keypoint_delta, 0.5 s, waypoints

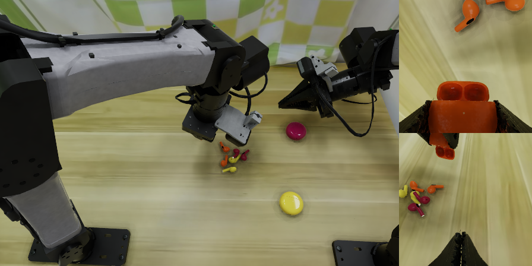R 182 466 334, -88 46 -5, -5 1 100, 4. L -5 480 284, -10 98 15, -41 10 -91, 49. Camera 560, -2 87 49, 100 3 0

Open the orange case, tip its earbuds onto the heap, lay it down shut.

R500500500500500496500500505 L406551513582492483545506405
